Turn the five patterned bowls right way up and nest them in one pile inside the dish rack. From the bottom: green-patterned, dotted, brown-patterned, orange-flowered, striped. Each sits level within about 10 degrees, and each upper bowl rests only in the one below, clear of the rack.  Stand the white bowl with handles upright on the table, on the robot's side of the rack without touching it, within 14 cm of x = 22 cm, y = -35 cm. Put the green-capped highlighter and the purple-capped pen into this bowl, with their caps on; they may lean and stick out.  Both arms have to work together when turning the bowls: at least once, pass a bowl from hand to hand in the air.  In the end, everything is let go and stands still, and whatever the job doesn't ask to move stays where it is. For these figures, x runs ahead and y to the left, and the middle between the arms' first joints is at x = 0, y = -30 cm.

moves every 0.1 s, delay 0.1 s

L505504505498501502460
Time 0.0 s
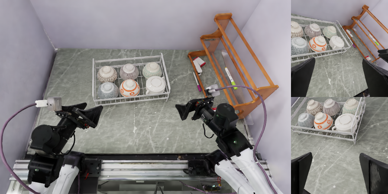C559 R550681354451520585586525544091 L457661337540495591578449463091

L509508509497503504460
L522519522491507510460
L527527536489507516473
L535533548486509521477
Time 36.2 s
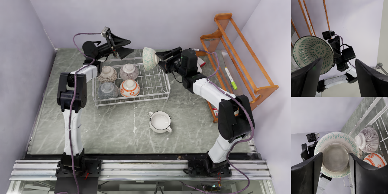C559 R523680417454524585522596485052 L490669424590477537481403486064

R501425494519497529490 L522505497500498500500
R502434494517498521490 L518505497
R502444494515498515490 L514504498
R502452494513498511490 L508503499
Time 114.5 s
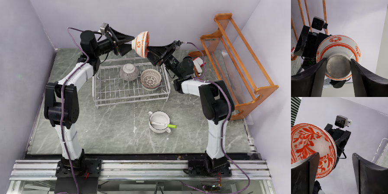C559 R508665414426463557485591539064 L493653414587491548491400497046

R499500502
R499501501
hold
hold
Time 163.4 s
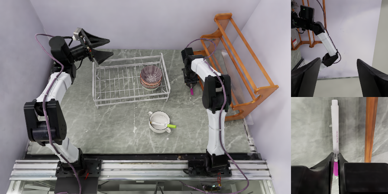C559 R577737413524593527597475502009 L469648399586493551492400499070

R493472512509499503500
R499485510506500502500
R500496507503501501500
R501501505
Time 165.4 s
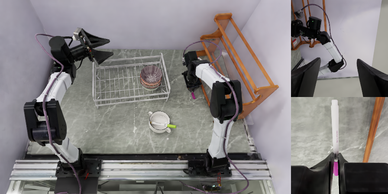C559 R575729398512594531596481521009 L469648399586493551492400499070

R486476439499458506500
R482486438494456506500
R479492436491455505500
R474493435488454505500
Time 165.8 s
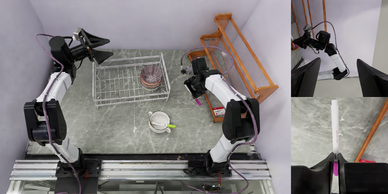C559 R573719382496594535584485552009 L469648399586493551492400499070

R472494432486454505500
R464495436486457504500
R457496440487459504500
R444498450490463503500
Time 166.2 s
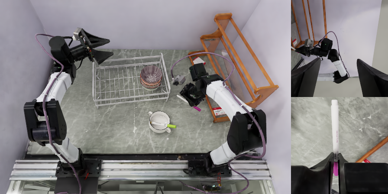C559 R565715368481595523557492581009 L469648399586493551492400499070

R436498458491467503500
R438497468494473503500
R443495477495478503500
R459497485496485502500
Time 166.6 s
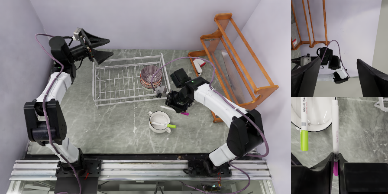C559 R546714359474596512528496596009 L469648399586493551492400499070

R472499487496490501500
R486500489496494501500
R493500490495497500500
R496500491496498500500
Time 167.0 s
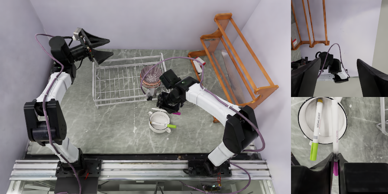C559 R537714357472596509518496598009 L469648399586493551492400499070

R497500491496498500500
R498500490496498500500
R498500490496498500500
R498500491496498501500
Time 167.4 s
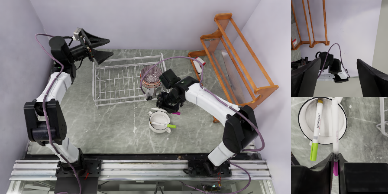C559 R537714357472596509518496598009 L469648399586493551492400499070

R498500493497498501500
R499500496
hold
hold
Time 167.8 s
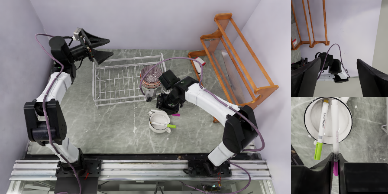C559 R537714355471596505517500599009 L469648399586493551492400499070

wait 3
R500501501500500498500
R501501500500500496500
R503504499499500491500
R507507499498501486500
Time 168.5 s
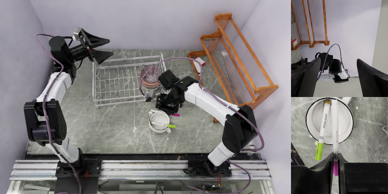C559 R536714355472596504516500599009 L469648399586493551492400499070

R512509499498502481500
R516511499498503477500
R519510498498504474500
R521510498499504473500
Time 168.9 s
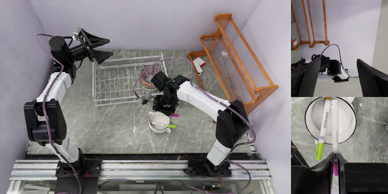C559 R536716354485599501514501599009 L469648399586493551492400499070

R520510498499504475500
R520511498500504477500
R515512499500504483500
R510514501501504487500
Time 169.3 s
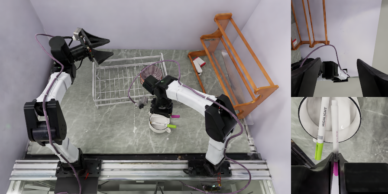C559 R537720354504600498514502599009 L469648399586493551492400499070

R508510502502503491500
R505509503502503493500
R503507504503502495500
R501508504503502496500
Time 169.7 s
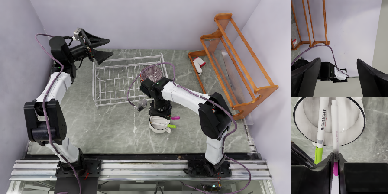C559 R538723353510599496515502599009 L469648399586493551492400499070

R501507505503502497500
R500507505504502497500
R500507505503502497500
R499508505503502497500
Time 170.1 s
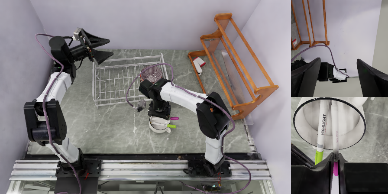C559 R537725353511599496516502599009 L469648399586493551492400499070

R500507505503502497500
R500506505503502497500
R501503505504502497500
R502502505504502497500
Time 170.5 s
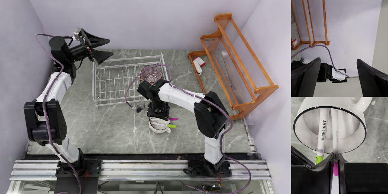C559 R536727353511599496516502599009 L469648399586493551492400499070

R503501505503502497500
R504501506503502497500
R504501506503502497500
R504501505503501498500
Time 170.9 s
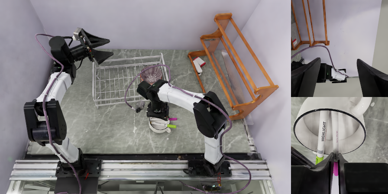C559 R535727353512599497516502599009 L469648399586493551492400499070

R503500503502501498500
R503500502
R502500500
hold
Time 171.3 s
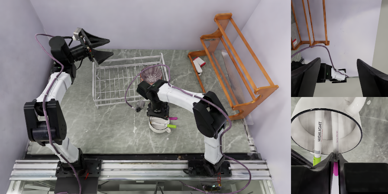C559 R536727354513599499517499599009 L469648399586493551492400499070

hold
hold
R501501499500500500514
R501501499500500500513
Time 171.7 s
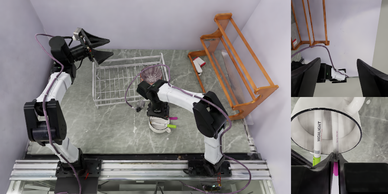C559 R536727354513599499517499599010 L469648399586493551492400499070

R501501499500500500511
hold
hold
hold
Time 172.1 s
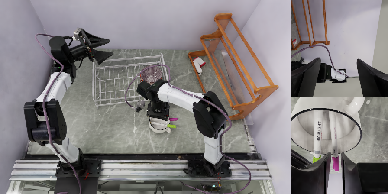C559 R536727354513599499517499599021 L469648399586493551492400499070

R501495499500500503500
R501490499500500505500
R503475500501500512500
R504460500503499519500
R517446505504499525500
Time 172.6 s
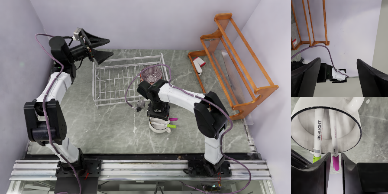C559 R536725354510599500518498598021 L469648399586493551492400499070

R529440509504498528500
R536445510502497526500
R539453507500494523500
R527468500498492517500
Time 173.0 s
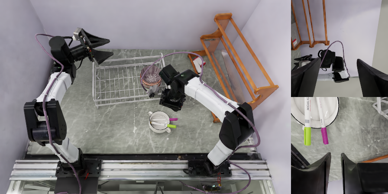C559 R547708360486599509524495597021 L469648399586493551492400499070

R515476496498491514500
R502483495499491510500
R494486495500492508500
R493487497501494507500
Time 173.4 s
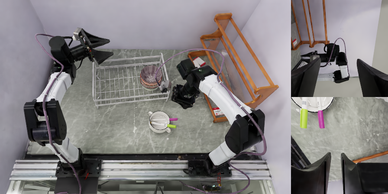C559 R554703360478597506521499598021 L469648399586493551492400499070

R493487499501496506500
R494487499502496506500
R494487499502497506500
R495489499502498505500
